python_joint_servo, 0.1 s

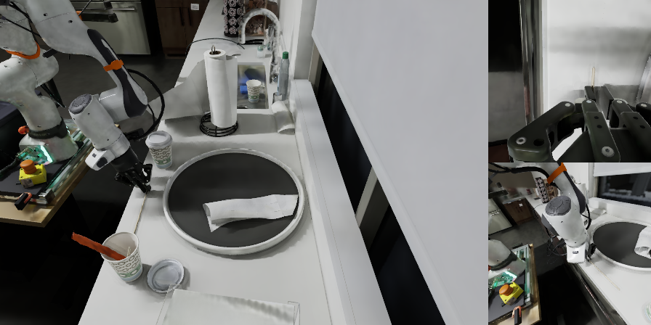R joints -11 12 -9 -146 62 167 2, 444 -195 17, 30 6 -95, 94 13 31, 14. Camera 865 -895 755, -10 76 -64, 99 13 0
arm.servo_j([-0.185, 0.207, -0.165, -2.545, 1.084, 2.908, 0.027])
arm.gripper.move(0.014)

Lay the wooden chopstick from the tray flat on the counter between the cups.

arm.servo_j([-0.193, 0.204, -0.151, -2.552, 1.088, 2.930, 0.021])
